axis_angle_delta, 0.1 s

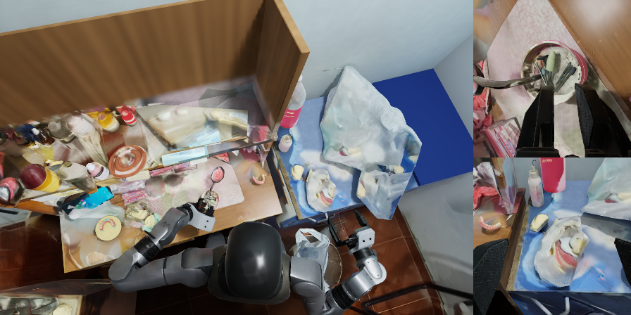R 167 -281 184, 90 35 -26, 36 -93 -2, 82. L 171 158 79, 36 -38 -85, -84 26 -47, 15. Camera 45 49 1081, 30 1 -95, 9 -100 1

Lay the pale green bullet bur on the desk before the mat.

right position: 0.0 0.0 0.0
left position: 0.9 -0.5 -0.2; rotation: 0.89 -0.06 -0.46 6.8; gripper: 1.5
